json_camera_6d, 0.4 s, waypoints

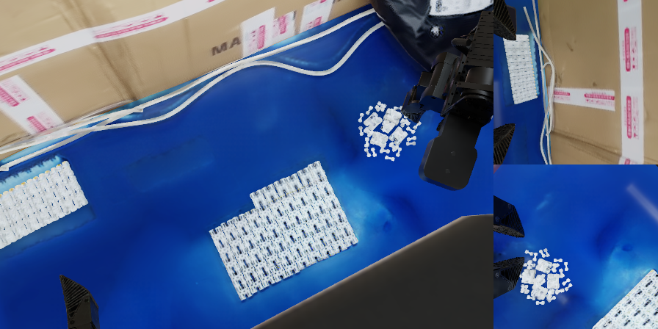R 245 -59 945, 0 18 98, -93 -35 6, 27. L -244 122 757, -25 -66 71, 95 -30 5, 95. Camera 963, 0 -18 -98
{"right": {"position": [0.245, -0.059, 0.945], "rotation": [-0.357, 0.918, -0.173, -0.934, -0.351, 0.064], "gripper": 0.027}, "left": {"position": [-0.244, 0.122, 0.757], "rotation": [-0.175, -0.686, -0.706, 0.953, -0.298, 0.052], "gripper": 0.095}}

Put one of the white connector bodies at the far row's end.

{"right": {"position": [0.240, -0.045, 0.950], "rotation": [0.130, 0.976, -0.176, -0.992, 0.128, -0.026], "gripper": 0.027}, "left": {"position": [-0.244, 0.122, 0.757], "rotation": [-0.175, -0.686, -0.706, 0.953, -0.298, 0.052], "gripper": 0.095}}
